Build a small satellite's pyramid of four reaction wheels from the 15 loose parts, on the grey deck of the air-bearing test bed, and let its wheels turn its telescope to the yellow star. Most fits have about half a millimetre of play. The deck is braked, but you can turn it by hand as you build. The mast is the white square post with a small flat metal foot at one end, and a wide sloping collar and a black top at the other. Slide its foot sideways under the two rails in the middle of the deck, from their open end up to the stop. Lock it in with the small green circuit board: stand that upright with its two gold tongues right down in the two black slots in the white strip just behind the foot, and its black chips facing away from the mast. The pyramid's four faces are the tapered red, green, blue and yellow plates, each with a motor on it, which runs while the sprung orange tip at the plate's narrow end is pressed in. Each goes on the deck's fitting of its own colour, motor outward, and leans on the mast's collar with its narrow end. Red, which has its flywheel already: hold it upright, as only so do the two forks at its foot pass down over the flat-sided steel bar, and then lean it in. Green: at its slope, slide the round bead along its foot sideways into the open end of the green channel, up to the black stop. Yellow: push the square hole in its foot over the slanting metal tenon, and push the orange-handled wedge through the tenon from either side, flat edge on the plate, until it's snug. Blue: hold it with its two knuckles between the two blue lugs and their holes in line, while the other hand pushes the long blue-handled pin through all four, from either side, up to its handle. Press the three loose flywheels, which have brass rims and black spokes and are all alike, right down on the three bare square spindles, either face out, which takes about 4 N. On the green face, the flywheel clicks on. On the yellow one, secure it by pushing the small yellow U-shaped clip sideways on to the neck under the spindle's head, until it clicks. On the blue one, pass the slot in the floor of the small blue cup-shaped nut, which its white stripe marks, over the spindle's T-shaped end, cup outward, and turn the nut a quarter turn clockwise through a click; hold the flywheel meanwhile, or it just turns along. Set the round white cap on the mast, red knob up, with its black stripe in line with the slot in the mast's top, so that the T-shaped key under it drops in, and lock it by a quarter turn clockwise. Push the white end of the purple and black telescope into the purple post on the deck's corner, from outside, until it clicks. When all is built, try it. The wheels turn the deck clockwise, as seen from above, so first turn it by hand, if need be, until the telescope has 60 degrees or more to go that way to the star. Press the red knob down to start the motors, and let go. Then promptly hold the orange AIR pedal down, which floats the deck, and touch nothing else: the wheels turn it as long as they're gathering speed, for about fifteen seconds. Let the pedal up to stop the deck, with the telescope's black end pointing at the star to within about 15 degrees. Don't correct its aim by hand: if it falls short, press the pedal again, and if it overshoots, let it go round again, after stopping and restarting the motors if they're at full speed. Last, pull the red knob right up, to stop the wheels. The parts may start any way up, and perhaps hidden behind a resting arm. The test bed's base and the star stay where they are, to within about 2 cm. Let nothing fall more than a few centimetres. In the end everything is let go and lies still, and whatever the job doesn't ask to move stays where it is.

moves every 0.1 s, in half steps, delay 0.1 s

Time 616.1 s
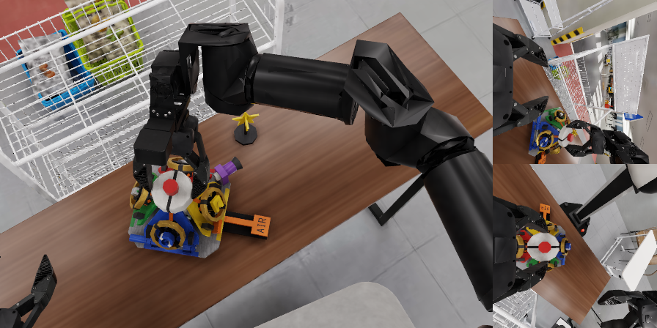C569 R469724319492586449401500516075e551651323 L410713295500543590600500500076e433671155

R499506497
R498506499
hold
hold
hold
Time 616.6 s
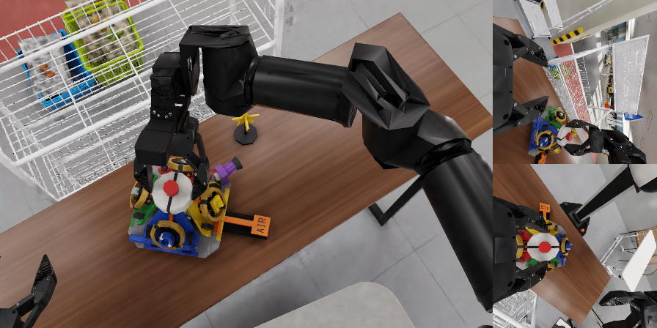C569 R469726319492586449401500516075e551652322 L410713295500543590600500500076e433671155

hold
R500502500
R500506500
R500508500
R500510500
R500506500
hold
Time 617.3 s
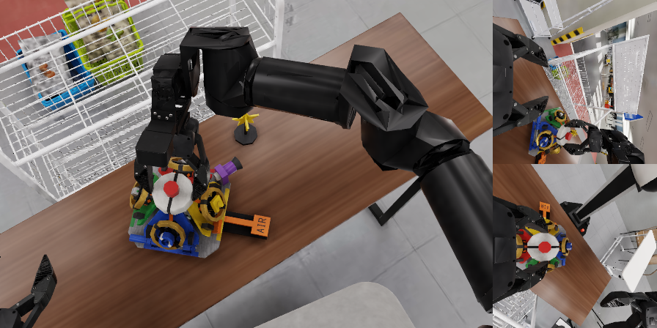C569 R468727319492586449401500515075e551652322 L410713295500543590600500500076e433671155

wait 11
R500504500500510500490
R500504500500520500490
R502504501501526498490
R499504502501530498490
R500504500501530498490
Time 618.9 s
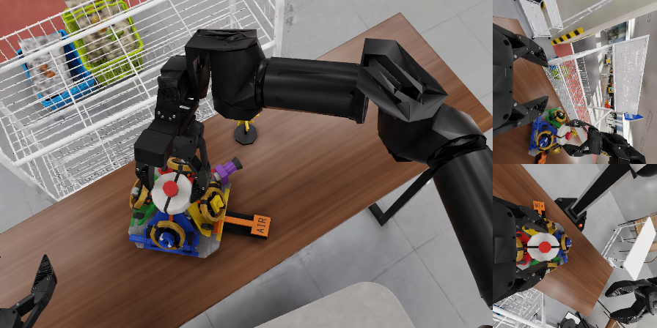C569 R468727320484585450405500531075e557651325 L410713295500543590600500500076e433671155

R502504501501530498490
R501504503502532501490
R501504503502532501490
R501504503501534498490
R501504503501536498490
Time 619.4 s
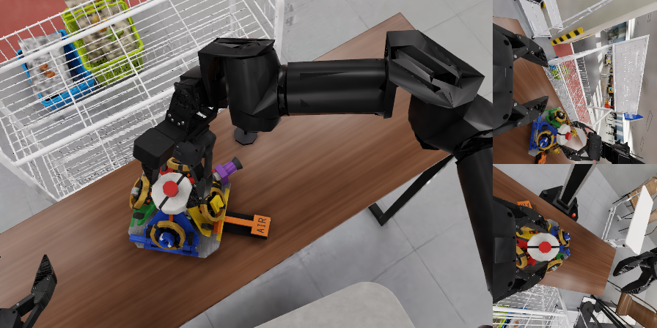C569 R467727320471585457418501557075e567649328 L410713295500543590600500500076e433671155

R501504503501538498490
R501504503501538498490
R501504503501538498490
R501504503501538498490
R503504503500536500490
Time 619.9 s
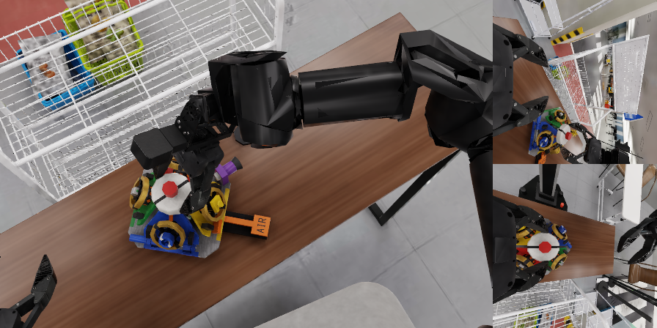C569 R466727321459586470443502582075e572650329 L410713295500543590600500500076e433671155

R502504505500536500490
R502504505501538498490
R502504505501538498490
R503504503501536498490
R503504503501534498490
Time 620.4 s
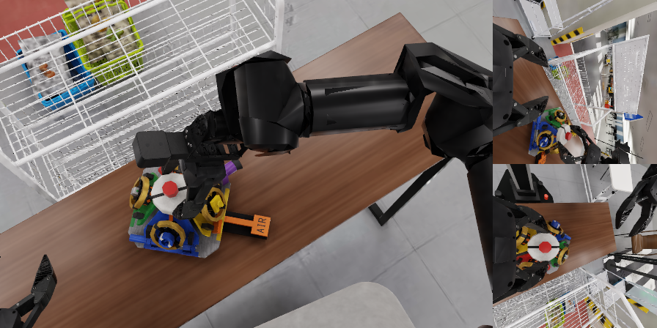C569 R466727322451586486474501597075e574656328 L410713295500543590600500500076e433671155

R503504503498534499490
R503504503498532499490
R503504503498532499490
R503504503498532499490e497518492
R501504503498528499490e503502499
